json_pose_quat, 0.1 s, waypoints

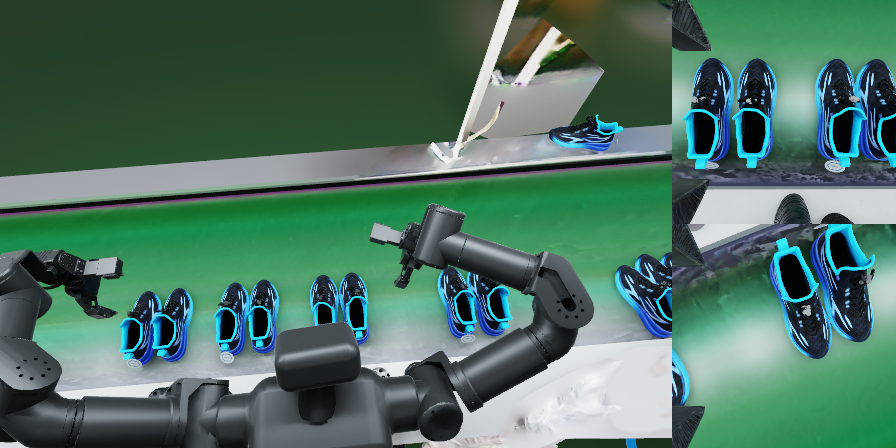R 388 -247 345, 12 12 -99, 93 -37 7, 107. L 349 533 389, 5 -17 -98, -100 0 -5, 102. Camera -88 -48 1419, 51 -2 -86, -8 -100 -3
{"right": {"position": [0.388, -0.247, 0.345], "rotation": [0.013, -0.823, -0.561, -0.084], "gripper": 0.107}, "left": {"position": [0.349, 0.533, 0.389], "rotation": [0.042, 0.703, -0.705, 0.079], "gripper": 0.102}}

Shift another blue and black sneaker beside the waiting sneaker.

{"right": {"position": [0.351, -0.288, 0.401], "rotation": [-0.016, -0.711, -0.703, -0.026], "gripper": 0.108}, "left": {"position": [0.349, 0.533, 0.388], "rotation": [0.041, 0.706, -0.703, 0.078]}}
